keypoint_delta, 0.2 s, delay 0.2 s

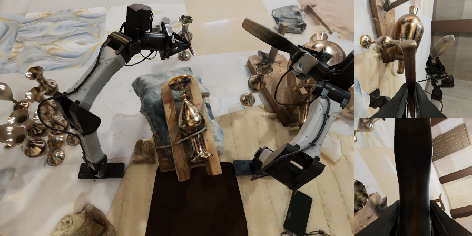R 422 487 520, -33 13 94, 39 -89 26, 34. L 30 477 549, 93 30 22, 30 -95 4, 10. Camera 886, -1 88 47, 100 1 0

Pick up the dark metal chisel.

R542544440557473521549546501 L510510531501482497512464498
